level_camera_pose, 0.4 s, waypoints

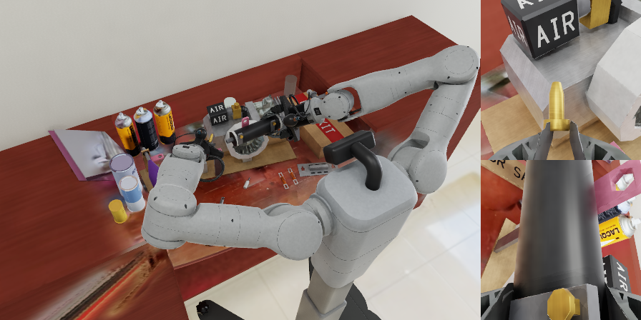R 74 912 919, -82 54 18, -34 -71 62, 48. L -111 1005 935, 20 54 82, 96 4 -26, 16. Camera 1178, 0 76 65, 100 0 0
R518728480418554518466429562048 L472751484520554582596504474016

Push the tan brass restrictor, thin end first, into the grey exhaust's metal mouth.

R518728480418554517466429562005 L476749484530551581591510460000
